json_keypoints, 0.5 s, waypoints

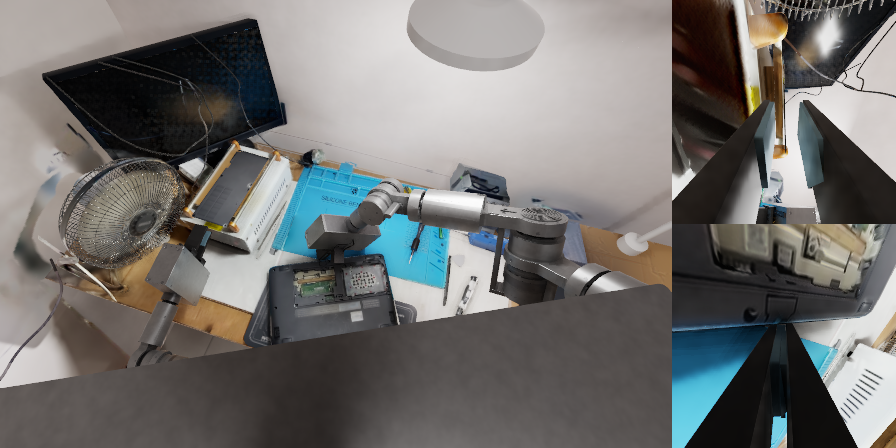R 420 -22 27, 1 50 -86, -8 86 50, 0. L 470 247 118, 94 -35 1, -1 0 100, 17. Base. Head -9 60. Camera 76 -10 769, 49 -7 -87, -15 -99 0
{"right": {"points": [417.9, -82.5, 130.4, 420.4, -30.6, 21.8, 418.8, -13.3, 31.8]}, "left": {"points": [357.6, 289.1, 116.7, 469.9, 247.2, 136.3, 470.2, 247.0, 99.5]}, "base": [0.0, 0.0, 0.000], "head": [-0.150, 1.050]}

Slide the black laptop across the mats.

{"right": {"points": [408.0, -77.5, 130.2, 407.6, -25.2, 21.7, 405.4, -8.1, 31.8]}, "left": {"points": [357.7, 289.1, 116.6, 469.9, 247.2, 136.2, 470.3, 247.1, 99.7]}, "base": [-0.2, 0.0, 0.001], "head": [-0.150, 1.048]}
